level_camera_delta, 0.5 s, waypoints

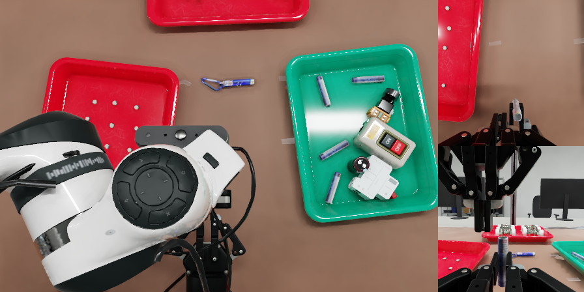R -35 759 1, -1 0 100, 100 0 1, 13. L -58 707 8, 0 100 -1, 100 0 1, 8. Camera 865, -2 99 14, 100 2 0

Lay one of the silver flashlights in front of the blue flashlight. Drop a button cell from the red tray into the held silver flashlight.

R502496499500500500487 L497497499501501500492
